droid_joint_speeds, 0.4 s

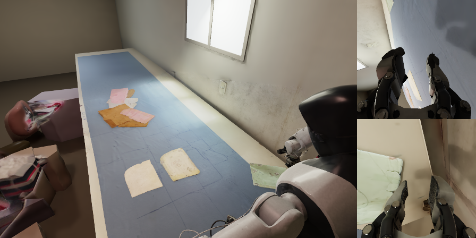R joints 40 -55 -93 -98 64 24 23, 326 -461 30, -6 -25 -97, -26 -93 26, 35. L joints 94 -4 -29 -119 150 29 -4, 190 196 65, 45 -77 -45, -22 39 -89, 33. Camera -166 680 1077, 76 -35 -55, -42 -91 0

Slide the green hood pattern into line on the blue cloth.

[-0.01, 0.01, 0.00, 0.01, 0.01, 0.00, -0.01, 0.70, 0.00, 0.00, 0.00, 0.00, 0.00, 0.00, 0.00, 0.72]
